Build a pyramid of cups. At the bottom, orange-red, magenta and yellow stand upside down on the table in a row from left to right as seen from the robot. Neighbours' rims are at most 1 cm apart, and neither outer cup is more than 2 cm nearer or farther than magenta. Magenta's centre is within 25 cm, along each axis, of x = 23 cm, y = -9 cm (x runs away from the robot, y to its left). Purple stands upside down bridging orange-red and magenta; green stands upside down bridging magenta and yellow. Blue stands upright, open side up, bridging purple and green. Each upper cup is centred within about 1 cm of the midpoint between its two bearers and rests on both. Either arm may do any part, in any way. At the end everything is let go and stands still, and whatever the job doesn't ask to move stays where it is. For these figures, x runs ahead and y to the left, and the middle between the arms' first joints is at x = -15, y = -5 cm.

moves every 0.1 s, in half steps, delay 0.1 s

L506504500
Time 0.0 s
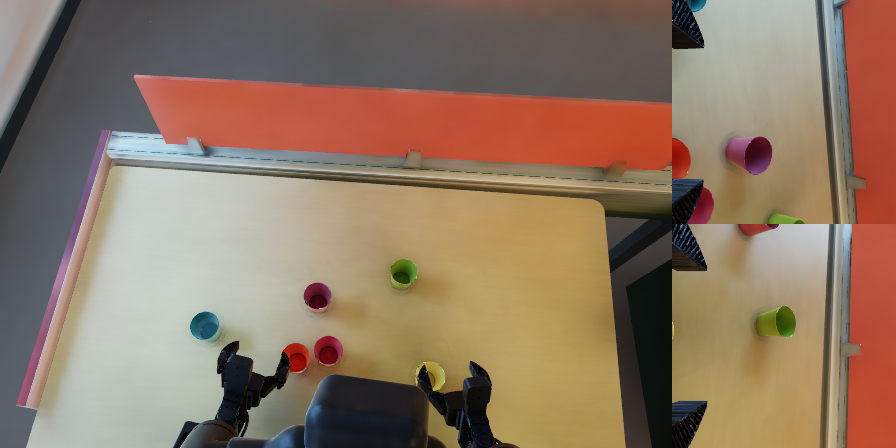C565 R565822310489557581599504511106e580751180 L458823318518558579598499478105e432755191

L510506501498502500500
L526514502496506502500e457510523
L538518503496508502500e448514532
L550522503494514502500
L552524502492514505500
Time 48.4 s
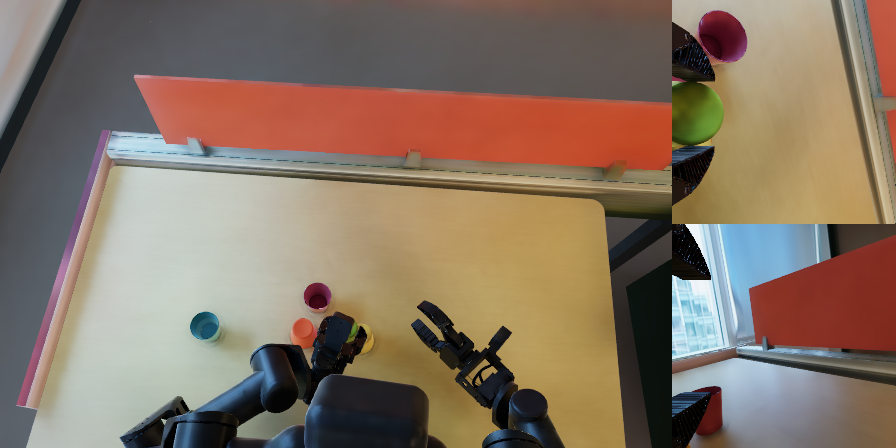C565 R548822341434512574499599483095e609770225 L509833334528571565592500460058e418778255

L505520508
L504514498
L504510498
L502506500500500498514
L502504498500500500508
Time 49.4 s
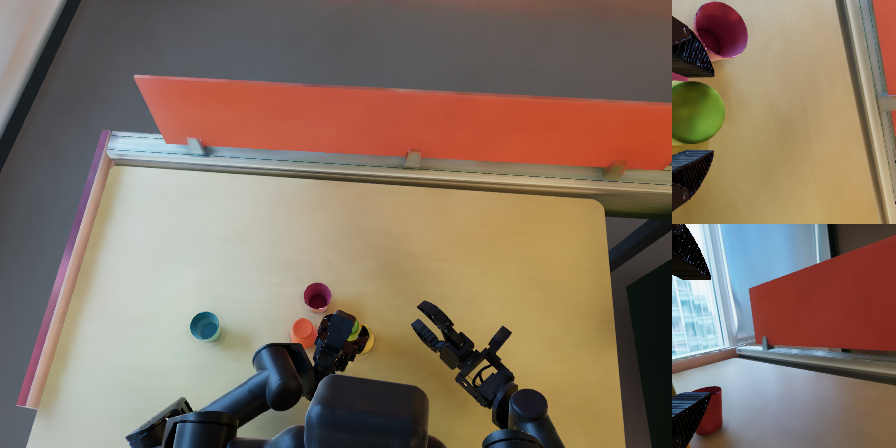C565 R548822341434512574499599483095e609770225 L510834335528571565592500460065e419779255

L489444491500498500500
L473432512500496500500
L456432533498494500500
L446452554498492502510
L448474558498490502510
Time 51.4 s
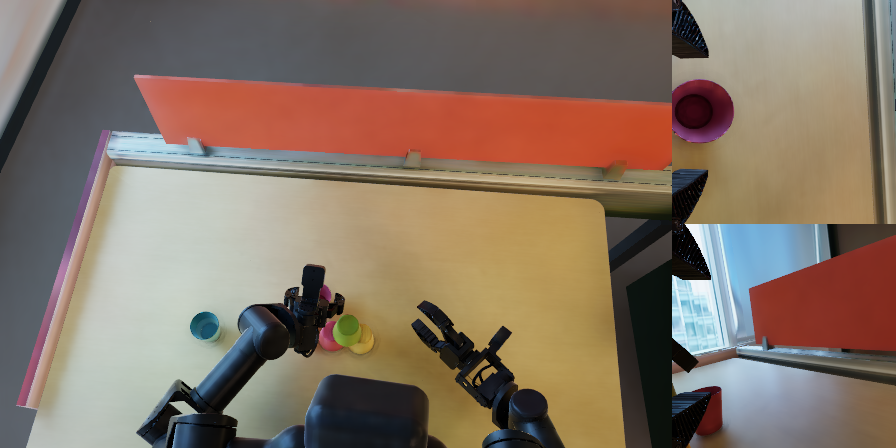C565 R548822341434512574499599483095e609770225 L489842356508581557599499487094e426781263

L498512504496494500500
L496512506496494502500
L498512504498494500500
L498510502498494500500
L498514502496494500500
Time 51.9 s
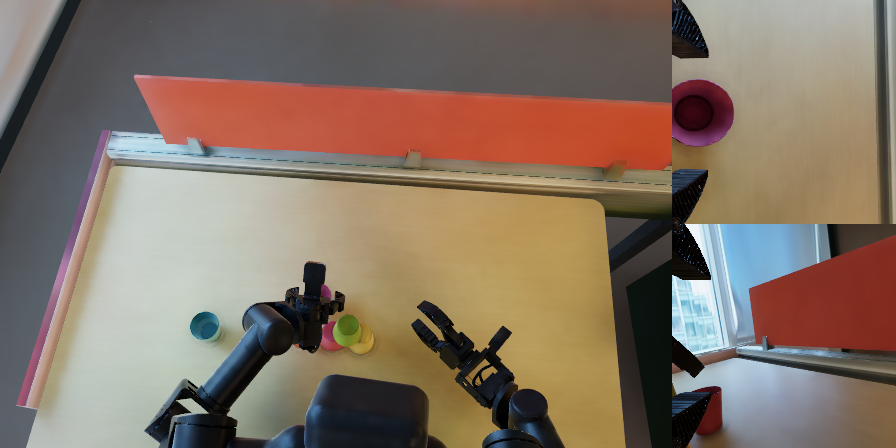C565 R548822341434512574499599483095e609770225 L488844357504583556600500492094e430782264

L500514502
L498510504
L500504502
hold
hold
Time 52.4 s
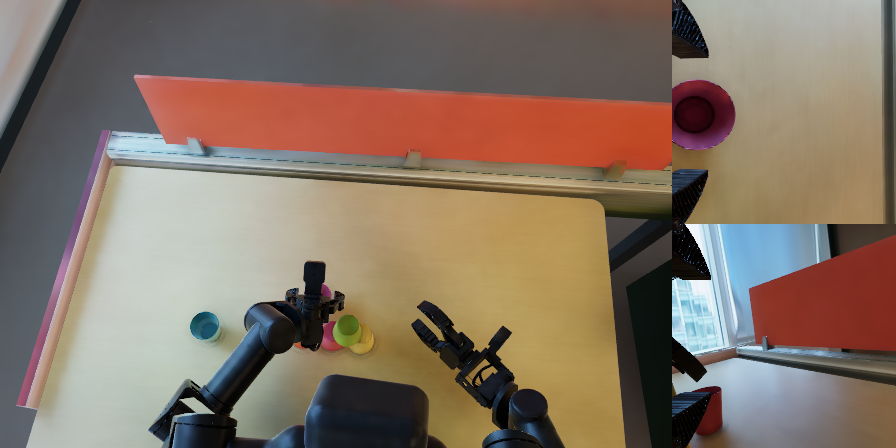C565 R548822341434512574499599483095e609770225 L488846358503584555600500494094e431782265

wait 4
L500524504
L501546510
L501556512
L501554514
L501540510
L500526506
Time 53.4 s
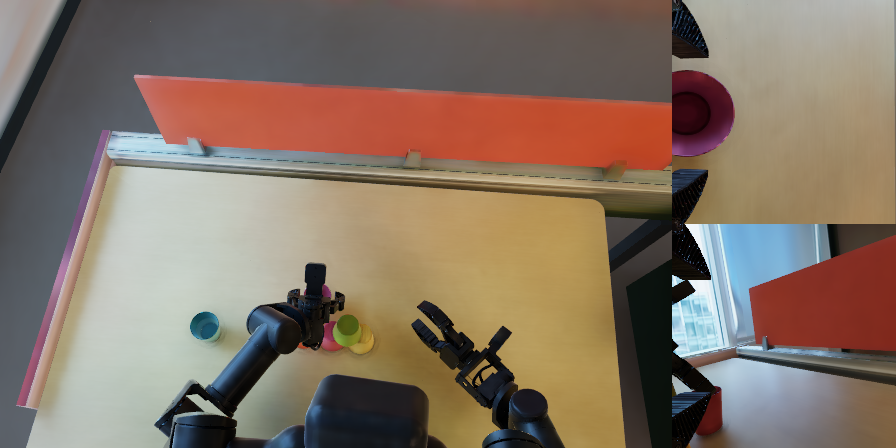C565 R548822341434512574499599483095e609770225 L488858360504584555600500494094e433782266

L500510504500498500468
L500504502500498500468
L500500502500500500474
L498500500500500502488e495496508
L498496500500500502488
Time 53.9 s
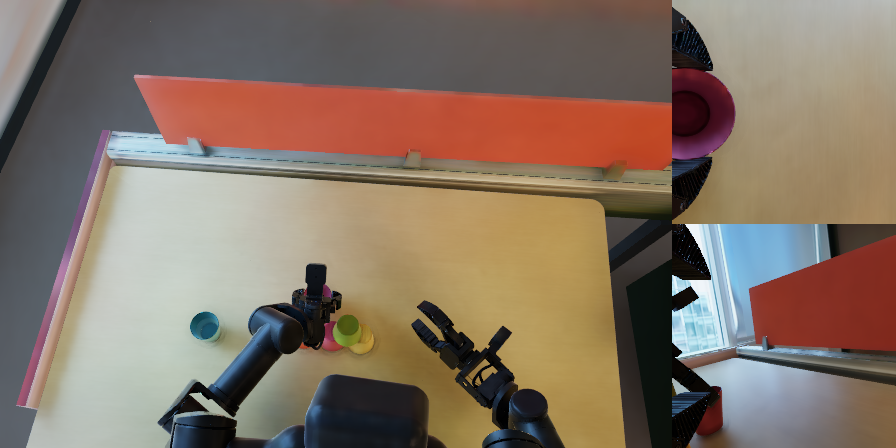C565 R548822341434512574499599483095e609770225 L489859361503584555600500494075e434782267

L498490500500500500487
R490496499 L498474500500500494490
R480492497 L498462500497498488490
R455480491 L494456498496496476490
R437476488 L496452496496496464490
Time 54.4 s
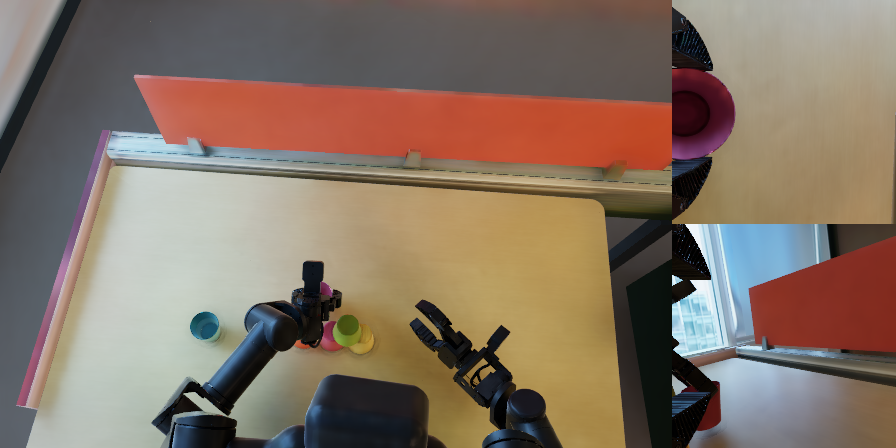C565 R545820341434513574500598483095e608770224 L490852360512584553599489495075e430781266

R431470487 L490452495495496462490
R437470486 L492450495495496462490
R443472486500498502494 L493452490495496462490
R445476486500498502494 L491454491493494462490
R449476489500500502489 L491454489493494462490
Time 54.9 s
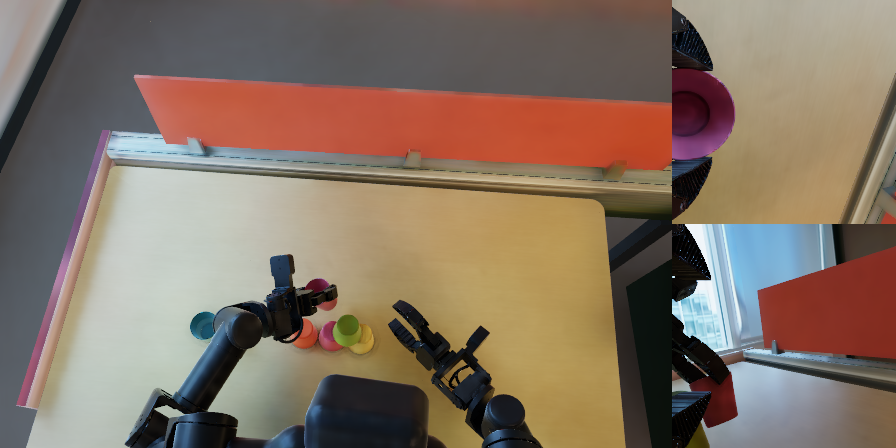C565 R531814339434513574499598483091e603772219 L490840358540577549589455499075e420779259

R451478489500500502492 L491452491495496462490
R453478491500500502489 L491454487496496464490
R455480491500500500492 L491456487494494464490
R459482493500500502495 L495458482493496462490
R463484492 L493458482493496462490
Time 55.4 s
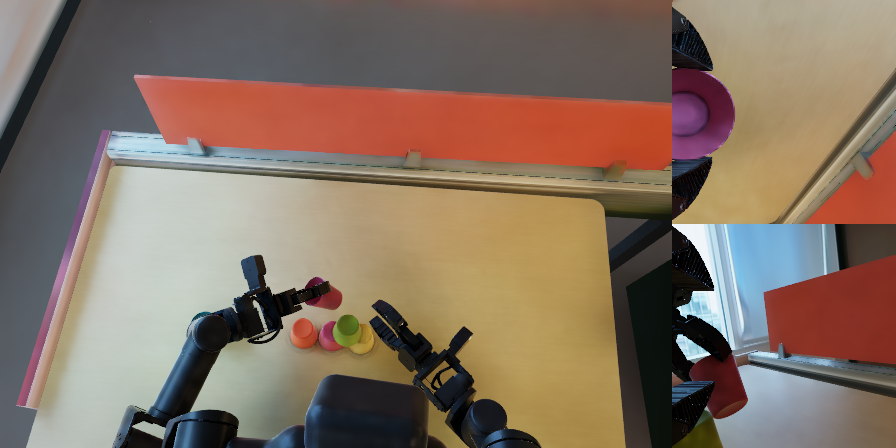C565 R520809337434512574499598483078e598774217 L491827354564561548567426505075e414776253

R466486494 L489462481493496462490
R468486494 L491460481493496462490
R470488496 L490464477492496464490
R472490498 L492462474491496462490e500500470
R476492500 L490468475494496464490e502500470
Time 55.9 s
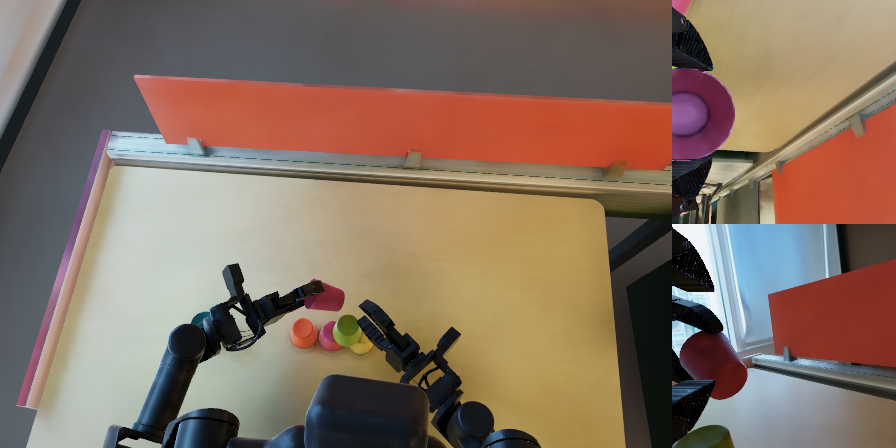C565 R513807336434513574499598482078e594776216 L490816348580538547537408511075e411775246

R480492501 L493472478494494468490
R486494501 L495480480494496476490
R488494501 L497484484497498480490
R490494501 L497486488497498482490
R492494501 L497488490497498484490
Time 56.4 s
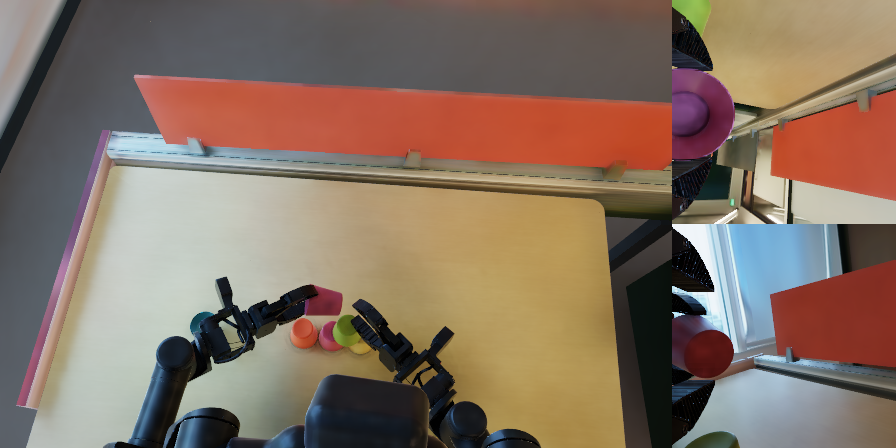C565 R510807337434512574499598482078e592777216 L489810344585521548516402515075e412775241

R492496501 L497488490497498486490
R492496503 L497488492497498486490
R494496500 L500492496497500492490
R494498500 L500492496497500492490
R490498501 L500488496497500486490
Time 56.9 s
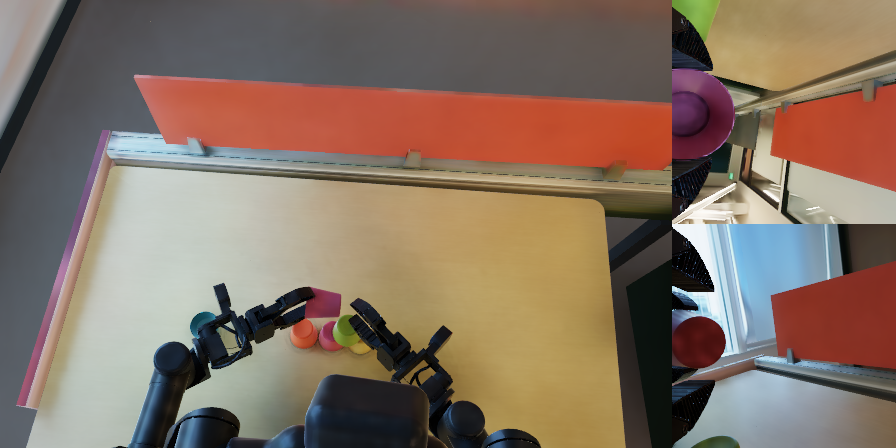C565 R509806337434512574499598483078e591777217 L488808342587513548506402517075e412775240

R492498501 L498492498497498490490
R496498500
hold
hold
hold
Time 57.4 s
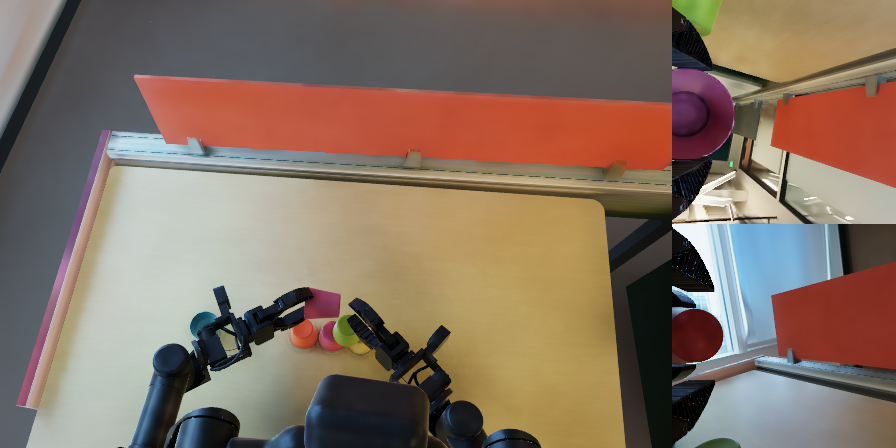C565 R509806337434512574498598483078e590778217 L488807342587510549501402518075e413775240

hold
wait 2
R481500509
R461502517
R459500517
R467500514
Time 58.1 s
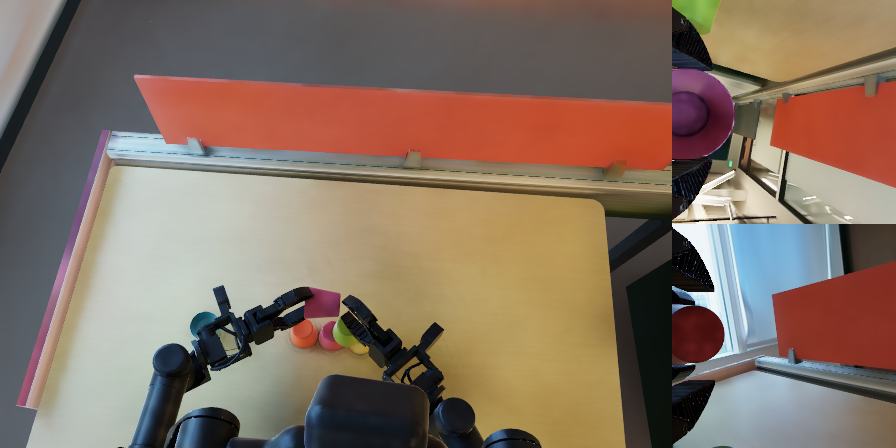C565 R503806339434512574498598483078e587779219 L488807342587510549501402518075e413775240

R483500509500500500468
R492500503500500502468
R500502500500500500475e513498509
R500500500500500500488e513498507
R500498500500500500488 L500500500500502500520
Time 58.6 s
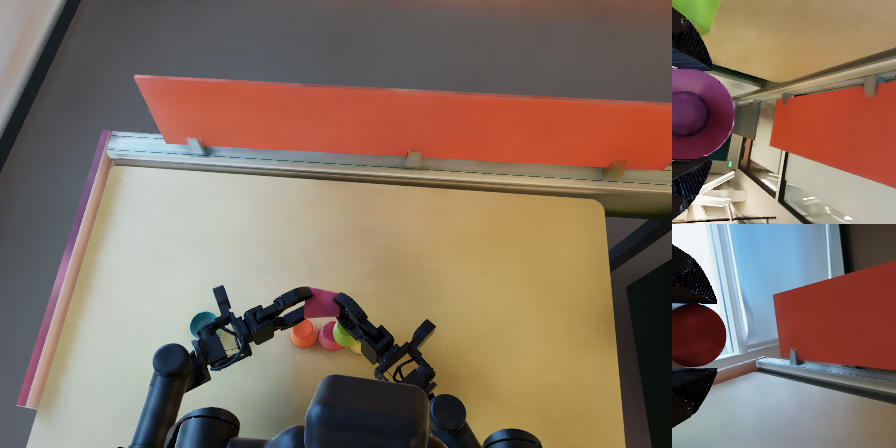C565 R500806341434512574498598483058e585780221 L488807342587510549501402518075e412775240

R500500500500500500488 L500500498500502500520
R504500498 L490500497500500500517
R508500497 L482502495500500500507
R513504489504496494490 L456506495500500504500
R515506481507494485490e538488501 L433512492500500506500
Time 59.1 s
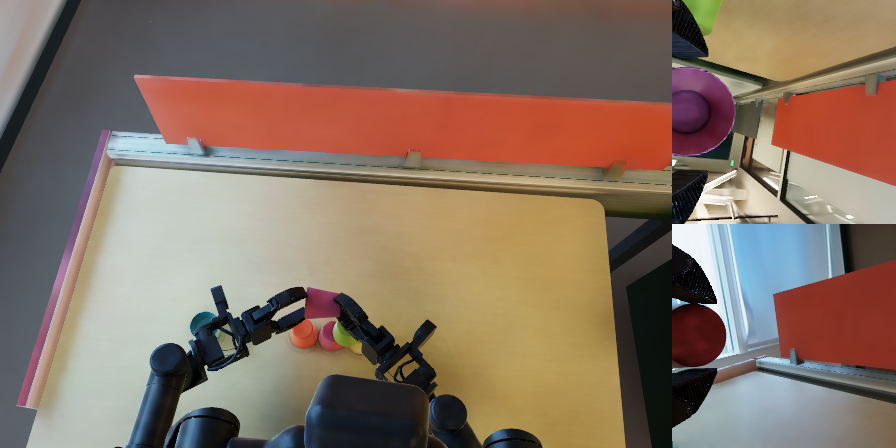C565 R501807340433512573500599483058e587780221 L484806341587510548502402517094e410773239

R508512477508490477490 L423518491501498512500
R492514472510486473490 L425524489501498516500
R491508481509490479490 L445518492503498512500
R487506483509490479490 L445520494503498518500
R485512479510488475490 L437526490504496526500
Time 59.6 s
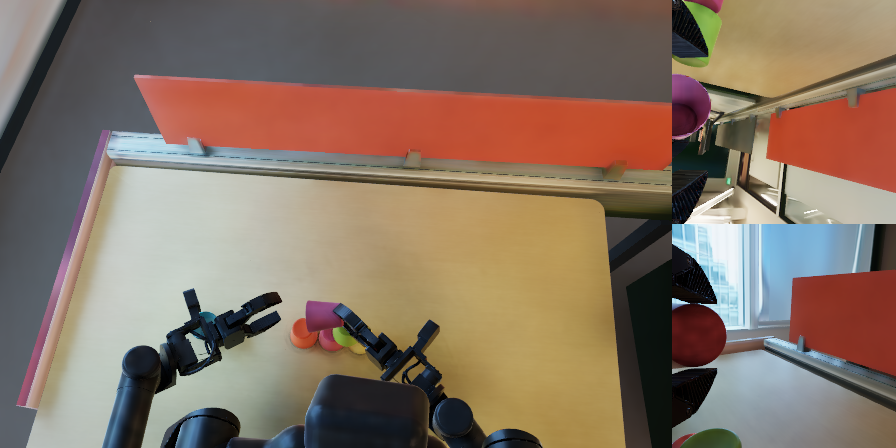C565 R501811334431521569522597492058e594778222 L469811338585519549513402516094e403768237

R487506485509490481490 L446518496503496522500
R485508483509488479490 L449522493501498520500
R483510481510486473490 L439528492504498526500
R485506485509490481490 L448522496503498520500
R483506485511490479490 L449522493503498522500
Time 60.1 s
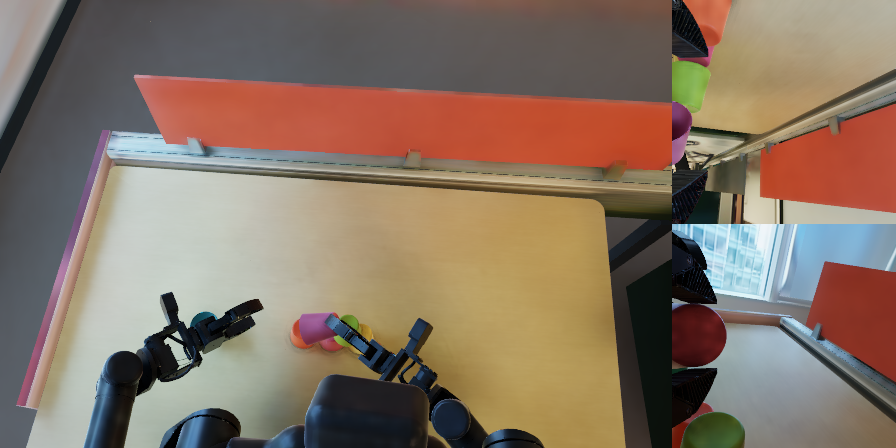C565 R498814330430530564542591503058e597777224 L455817337578534552532406513094e399762233

R481512479512486471490 L439530492504496528500
R483504485509490483490 L456520495503496520500
R483504487509490481490 L458520495503498520500
R481514481510486471490 L445528494504498528500
R472510478514482469490 L437532494506496532500
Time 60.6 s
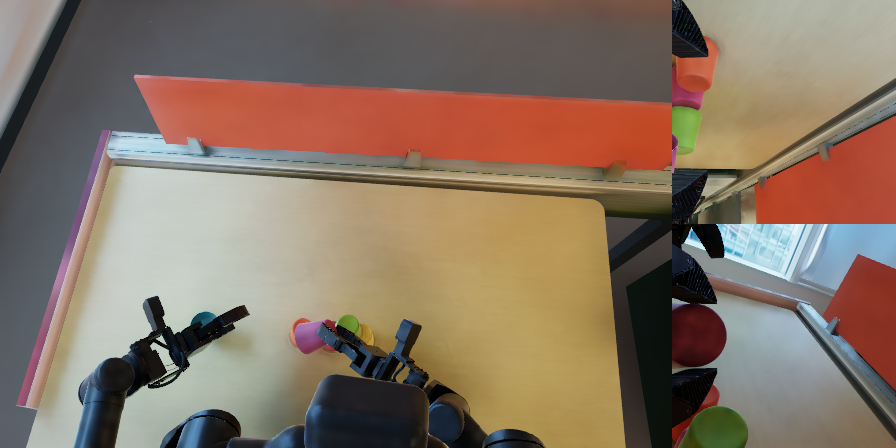C565 R494818326432542560561578516058e597778227 L442824335568548555551415511094e397759229

R472512478514482469490e493508519 L443532494506496532500
R472512478514484467490e489508519 L449530493504496532500
R473510482514484469490 L452528495504496532500
R473508482514482469490 L456526497506496532500
R475510486514484469490 L460526497506496532500
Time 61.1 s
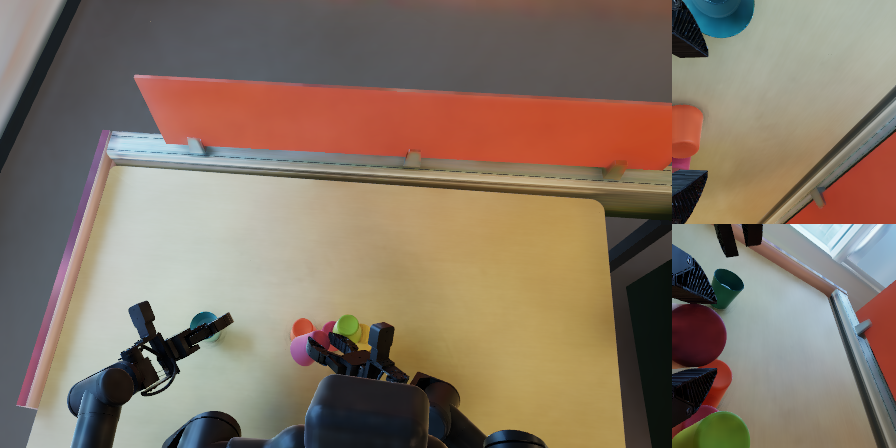C565 R489823321439555556578552534058e595779234 L429832334550562560574433509094e397756223

R475508488514484469490 L464526496504496532500
R477508488514482469490 L468524496504496530500
R481506491514482469490 L474524498506498530500
R483506493514482469490 L476526496504498532500
R484504497514482469490 L480524497504496530500
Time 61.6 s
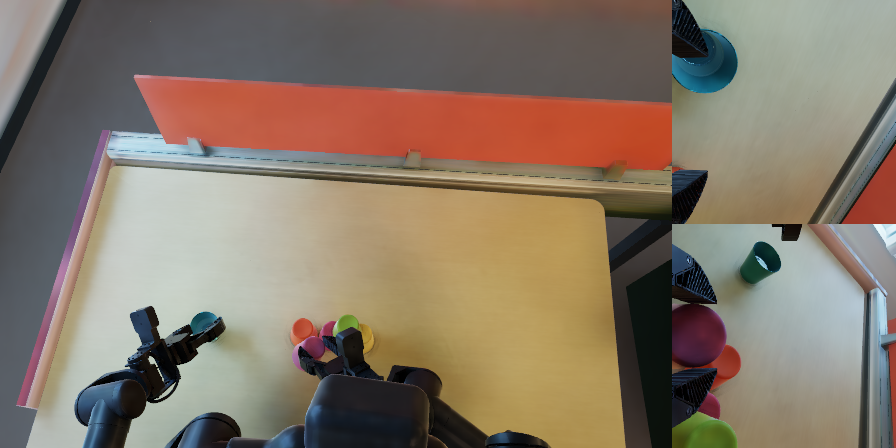C565 R486827319449566555584522550058e591782243 L420838334528571565590457509094e400756219

R486504501514484467490 L484520499504496530500
R490504503512486475490e470508530 L488522499504498530500
R492504503509490483490 L492518501506498528500
R498506500503494490490 L498512498503498516500
R496500498 L500510500503498516500
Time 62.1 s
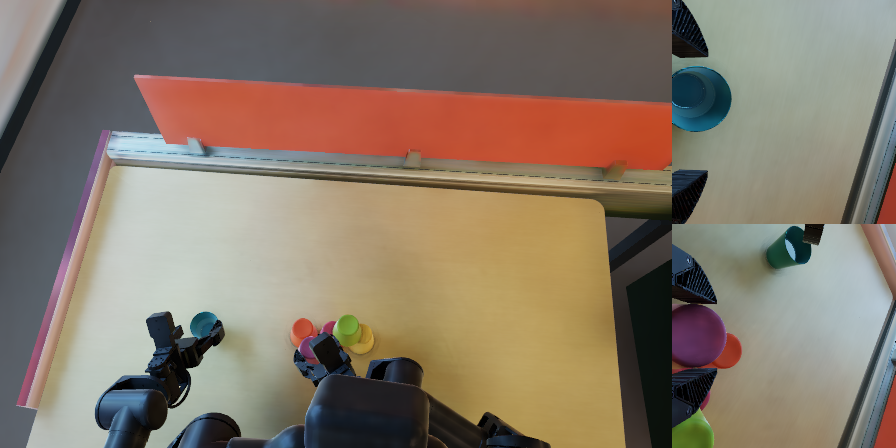C565 R484828319458571557580500560058e585783250 L416842334509573568597479510094e403758216

L492512503504498524500
L502512502501498518500
L502510504503498516500e518516499
L498510504503498518500
L502512502503498512500
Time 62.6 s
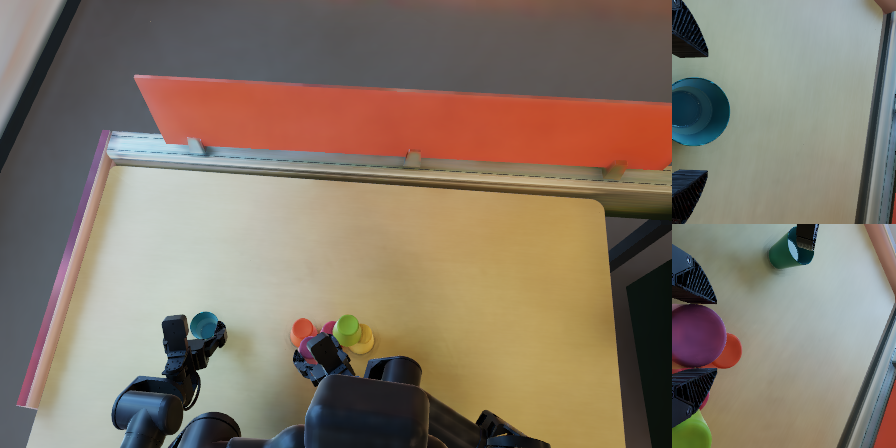C565 R484828319458571557580500560058e585783250 L414845335494571570599498512094e406761216

L502508506502500506500
L498508502
L496504500
hold
hold
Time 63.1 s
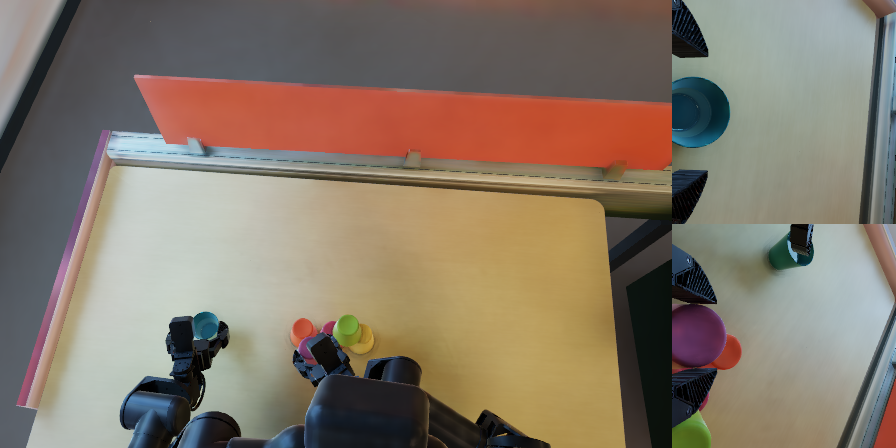C565 R484828319458571557580500560058e585783252 L414846335492570571599500511094e407763217

hold
R504502524 L496522506
R507502548 L497542514
R515504571 L501550518
R513506575 L501548518
R512504555 L501532512
R507514542 L501520508
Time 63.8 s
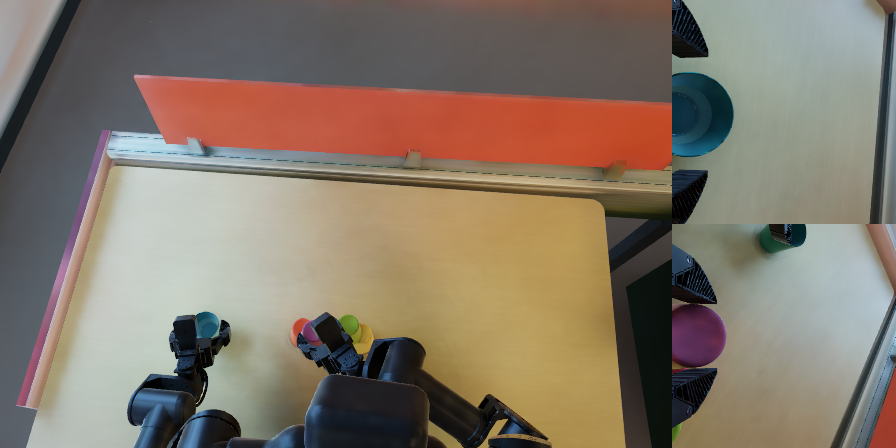C565 R487829332458571557580500560058e585782258 L414856339492570570599500512094e410767221

R504528536 L499516508
R506530524 L500512506500500500468
R503524508 L502506502500500500468
R500518498 L502500502500500500473
R502514500 L500500500500500500487
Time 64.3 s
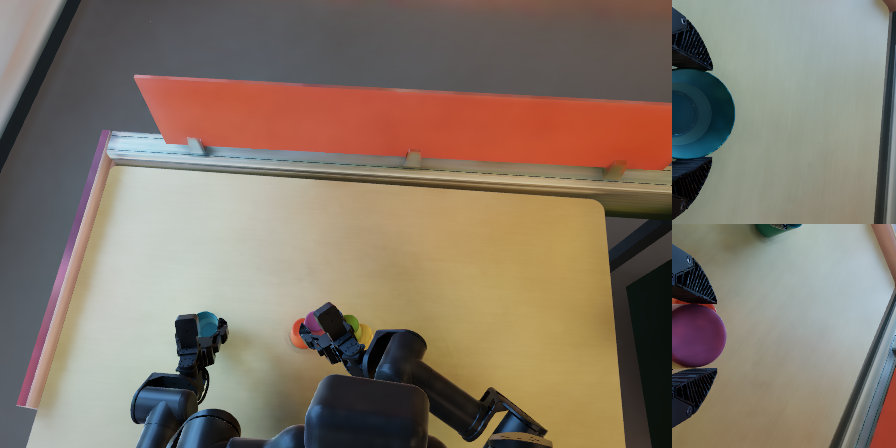C565 R487835337458571557580500560058e584782261 L414858340492570571599500512076e410769223

R500508500500500500514 L500500500500500500487
R502506500500500500508 L500502500500500500487
R502504498500500500505 L502494500
R502504498 L502486500
R502496496 L510464497
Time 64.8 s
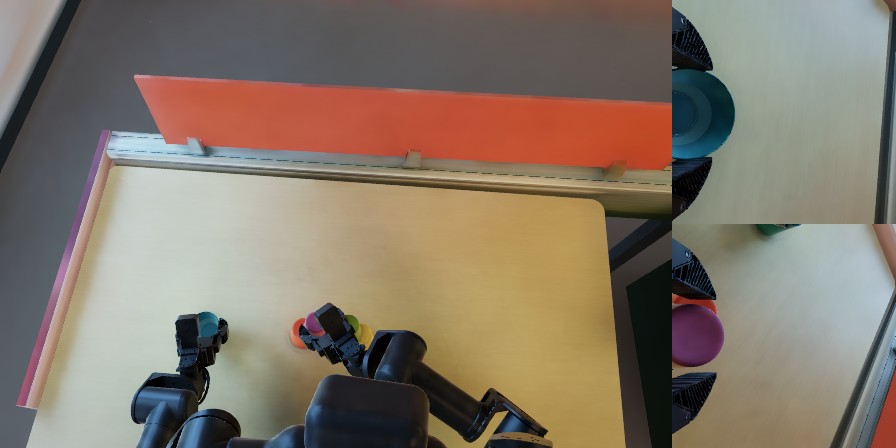C565 R487835337457570557580500560065e585781260 L414858339492571570599500512076e410768222

R504488494 L514448497
R505466492 L533436490500504500490
R509450491e510496503 L547432483
R527444486e528492494 L561434482502506502490
R549444483 L567440479502506500490
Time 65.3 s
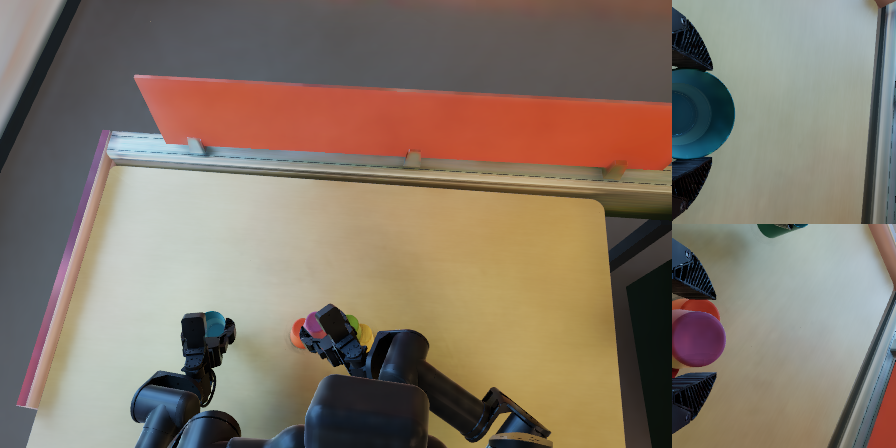C565 R490827334457571556580500560065e588781259 L424843336493571570600501510076e409764217

R559460480500502500510 L567450477500506500490
R557474480500502500510 L565456478500506500490
R545486485500500500508 L551468485e513498483
R543488485500500500513 L551470483502506498490e515500483
R547488483500500500511 L557466480
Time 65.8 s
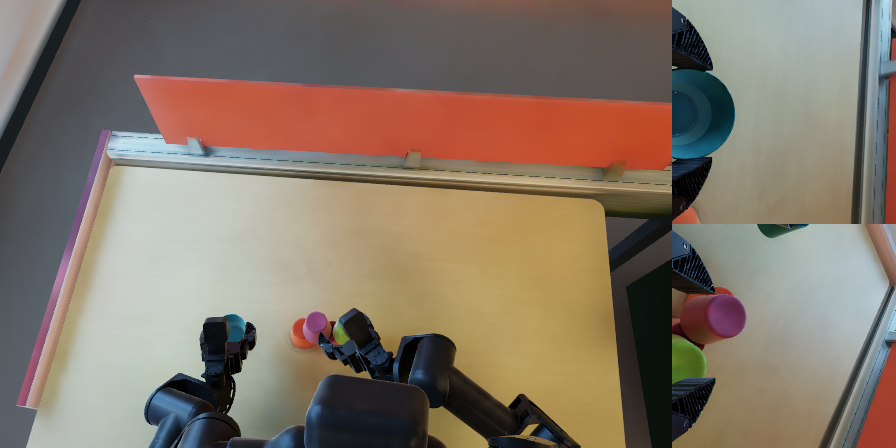C565 R502821329458571556580500560076e599777254 L438833331496570571600501505076e410763213

R541490485500500500508 L551470483500504498490
R541490485500500500514 L553472484500506498490
R545490483500500502511 L557468482
R537494487500502500508 L551474485500504500490
R537494487 L553474486500506498490
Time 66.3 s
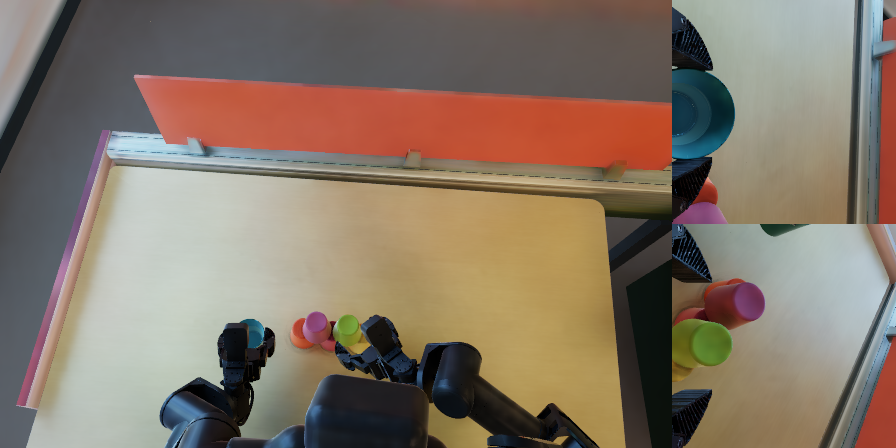C565 R513819326458571557580500560094e609772249 L451827326499571570600500502076e413763211

R541492485 L557468486502506500490
R533494490 L543476489
R529496488 L543478489500504498490
R535492486 L551474487500506500490
R543494485 L565470486502508498490
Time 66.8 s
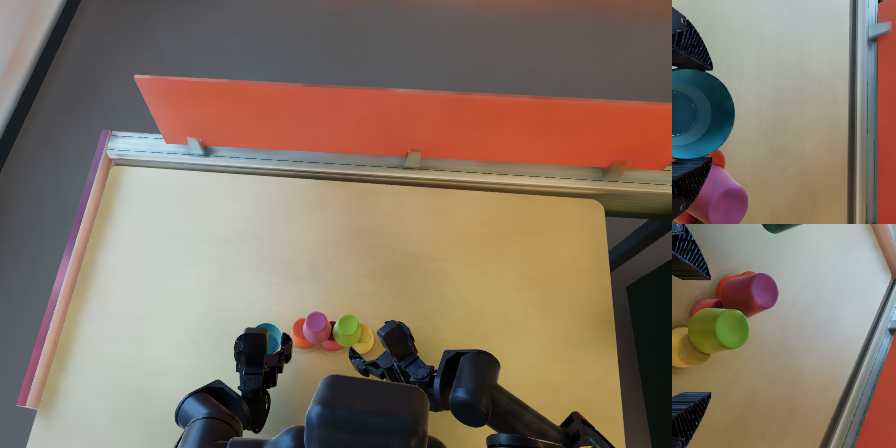C565 R522817322458571557580500559095e617765245 L463821323501571570600501497076e416765211

R541494485 L559472486502506500490
R537494485e530464472 L557474488500506498490
R535494486e528466474 L555474490502508498490
R531494488 L550476493502508498490
R529494490 L547480491500506500490
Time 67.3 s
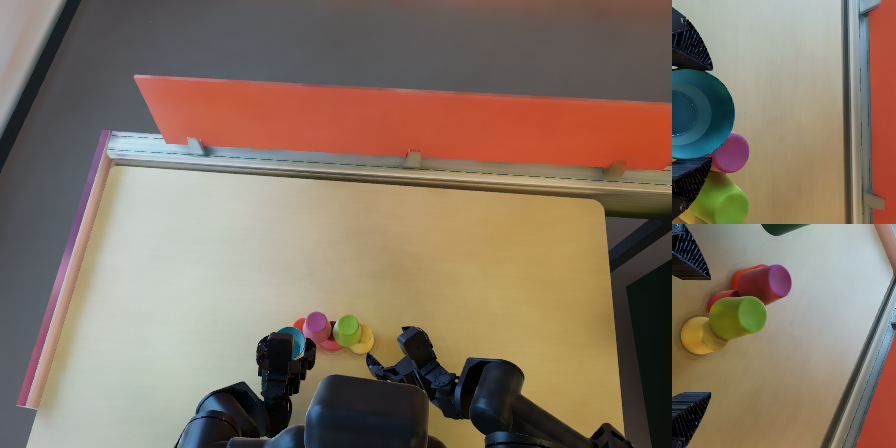C565 R531816319458571557580500559095e626756240 L476816319506571570600501491076e420769213

R525494490 L544480495500506500490
R521494491 L544480495502506498490e509516519
R519494491 L538482497502506498490e505514520
R518494493 L538486497502508498490
R514496493 L532488500502506500490
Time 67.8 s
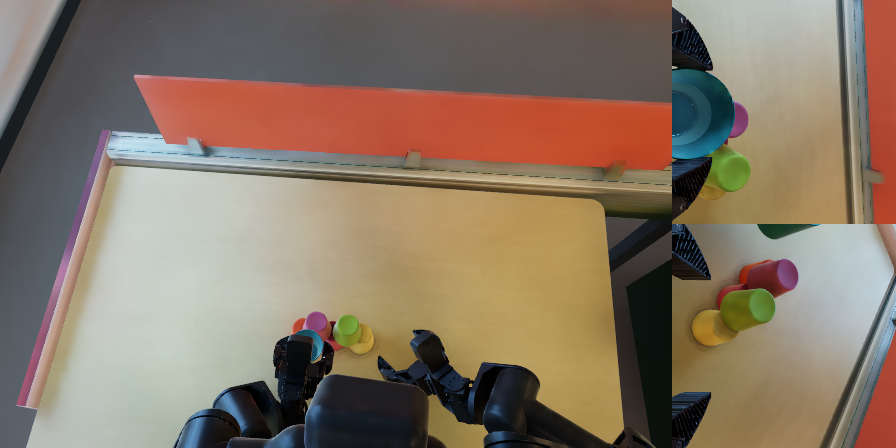C565 R536814317458571557581500559095e631748238 L486812318510571570599500486076e424773217

R512496493 L530488500500506500490
R510496493 L528490504500506500490
R508496495 L524490506502506500490
R504496498 L514496503e495506518
L512498503500504500490e493506519
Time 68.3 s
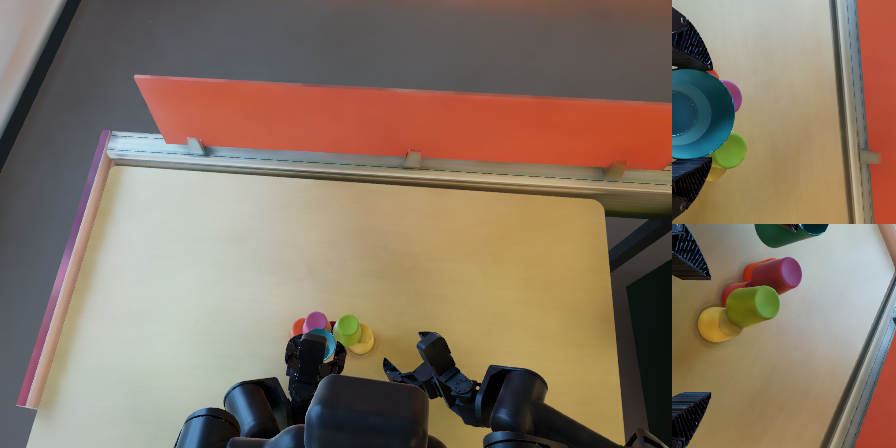C565 R539814316458571557581500559095e633744237 L492810318513571570598500481076e427777221

L513498507
L511498507500504500490
L509500507
L507502510500504500490
L505502512e491504519
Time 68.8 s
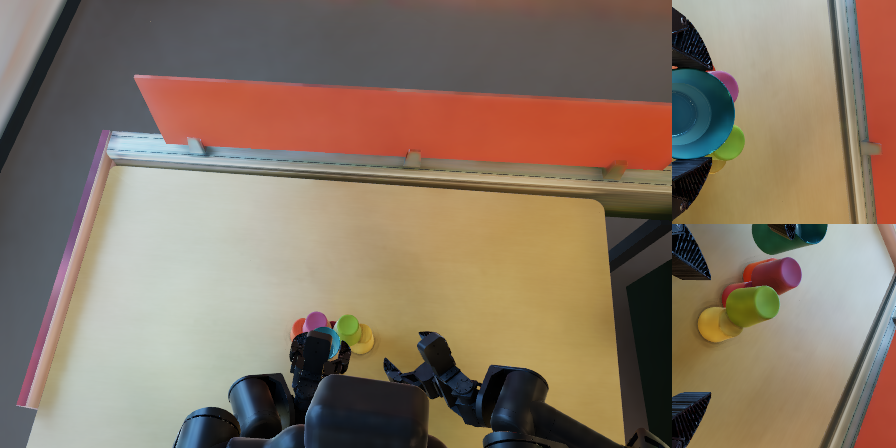C565 R539813316458571557580500559095e633743237 L495810319515571569597500478076e427778224

L503500510e489502517
L501500508
hold
hold
hold
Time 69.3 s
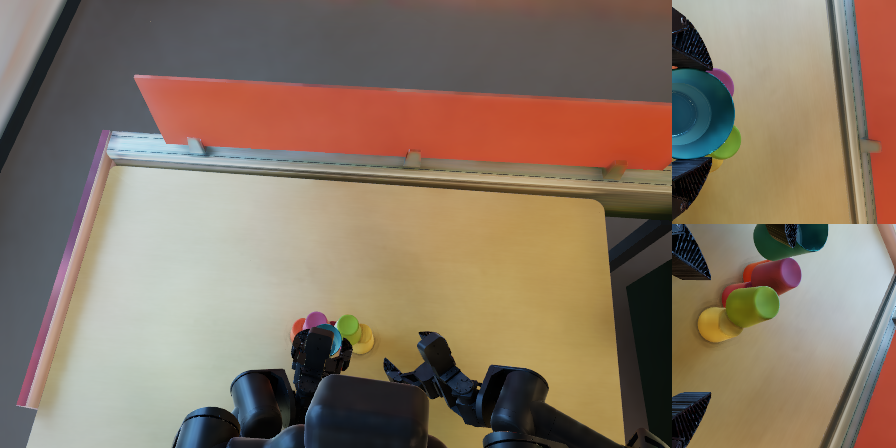C565 R539813316458571557580500559095e633743237 L495811321516571569597500477076e428780229

hold
L505500522
L509500543
L512500565
L513504573
L508502552e507512550
L504514536e488502537
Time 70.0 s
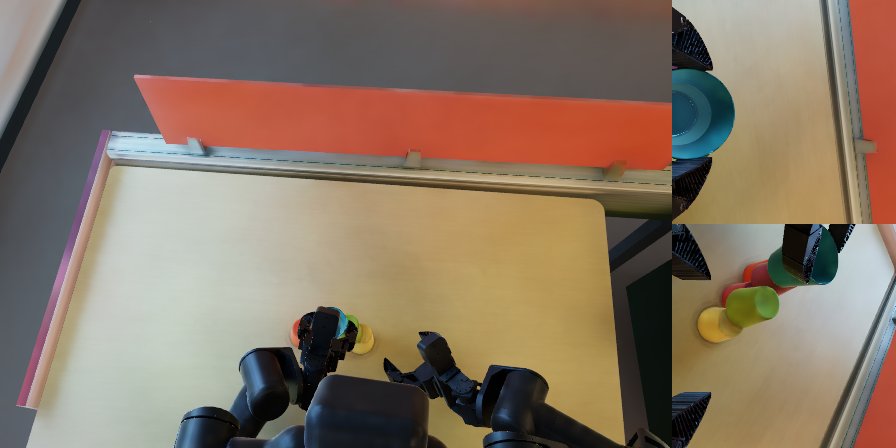C565 R539813316458571557580500559095e633743237 L499811333516571569597500477076e433783237

L504528532
L505528520
L502522506
L500516500
L500512498
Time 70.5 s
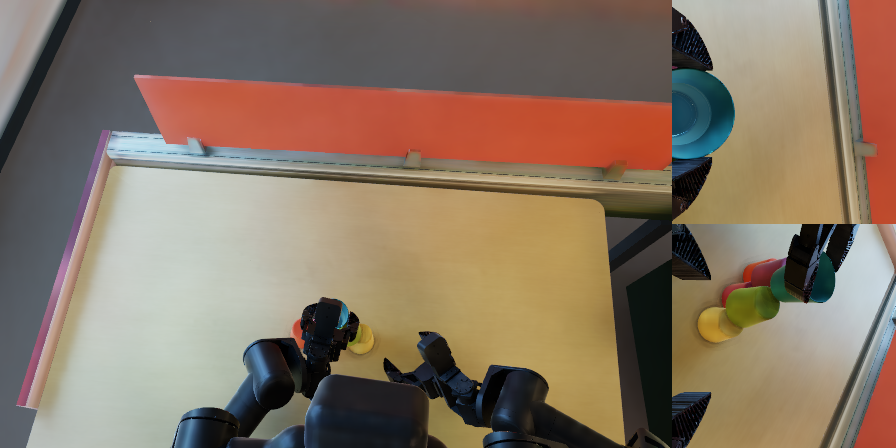C565 R539813316458571557580500559095e633743237 L499817337516571569597501477076e431784242

L500506498500500500514
L500504498500502500508e484496505
L500502500500502500505e486496507
hold
L500494498500500500507
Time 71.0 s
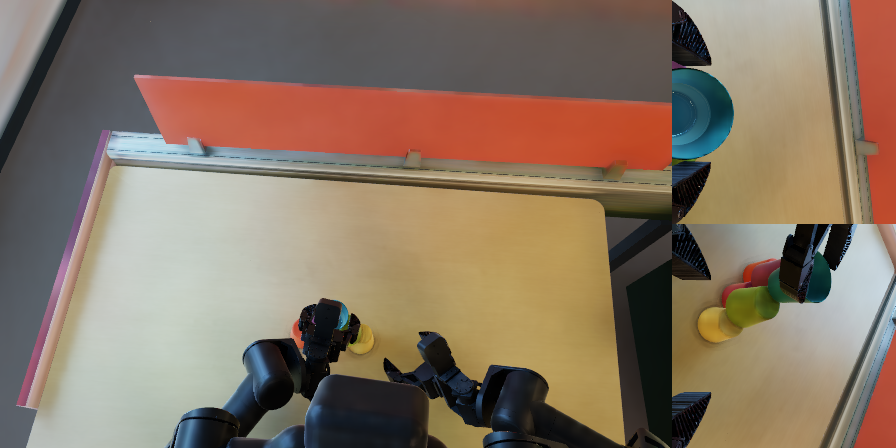C565 R539813316458571557580500559095e633743237 L500817337516570569597500477083e430783243

L498486494500500500507
L497464490500500500513
L495448486500498500510
L481436485502498498514
L465432484502500498510e490498501
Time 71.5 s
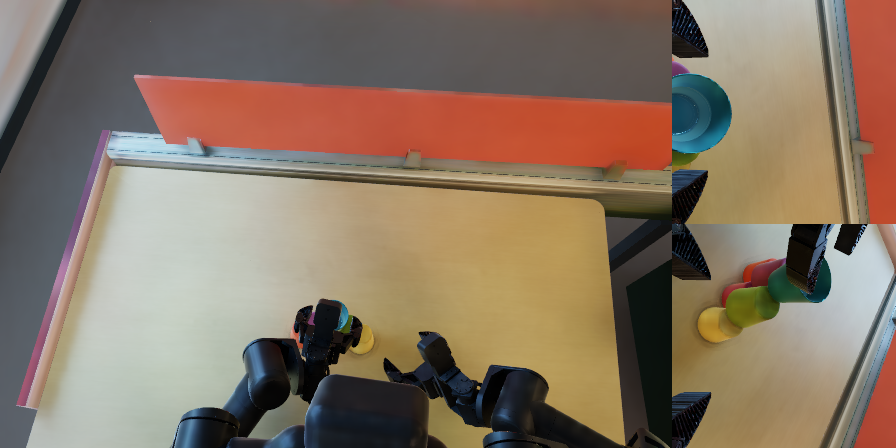C565 R539813316458571557580500559095e633743237 L498808334516571569597500477097e432784242

L453436485502500500507e476494508
L451440489
L463456492
L478470497e467490518
L490486499e469490518
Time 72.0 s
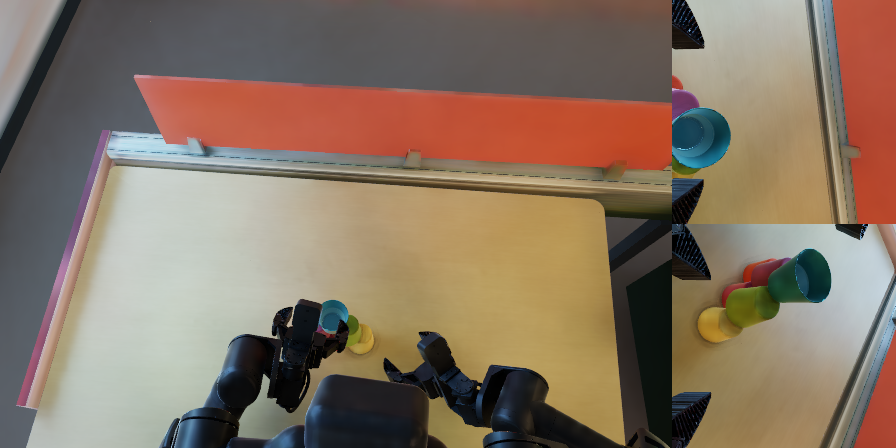C565 R539813316458571557580500559095e633743237 L489796330516571569597500477105e429783243

L496496500
hold
hold
hold
hold
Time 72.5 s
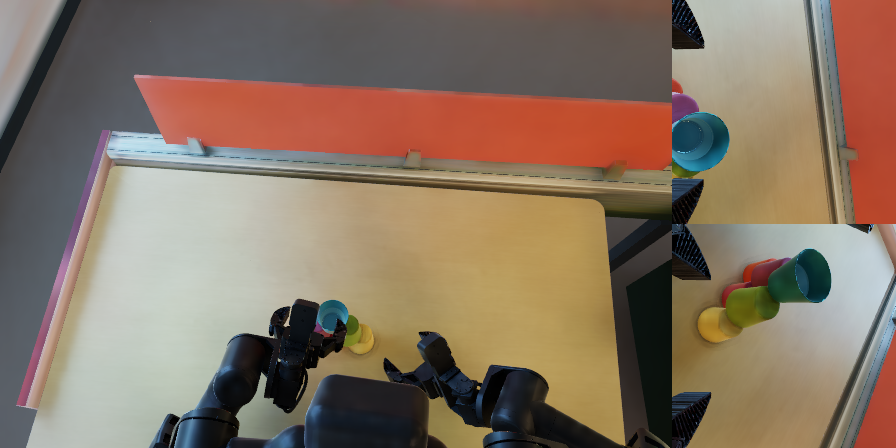C565 R539813316458571557580500559095e633743237 L489795330516570569597500477105e426782244

hold
hold
hold
hold
hold
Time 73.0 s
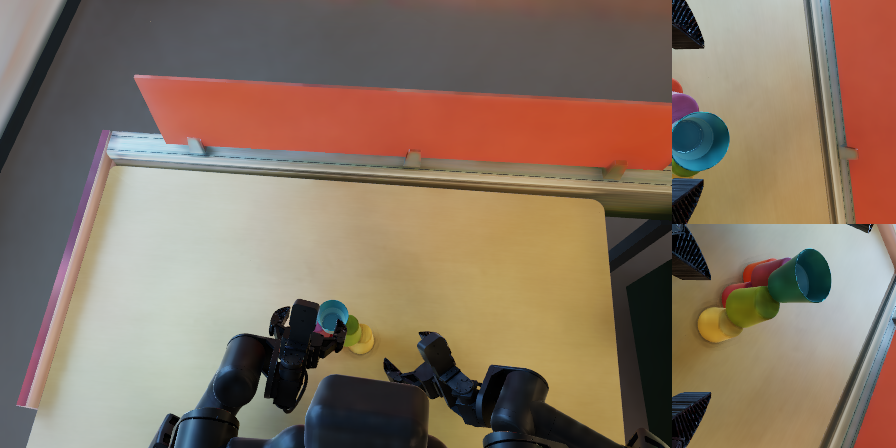C565 R539813316458571557580500559095e633743237 L489795330516570569597500477105e425782244

hold
hold
hold
hold
hold
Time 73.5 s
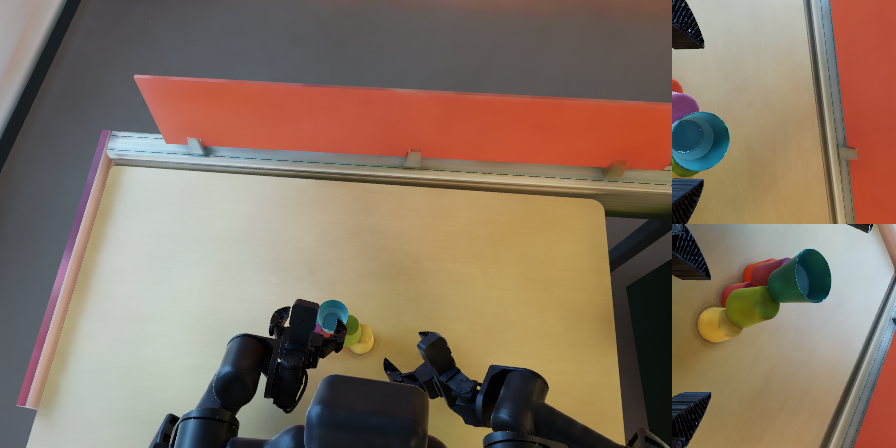C565 R539813316458571557580500559095e633743237 L489795330516570569597500477105e425782244

done
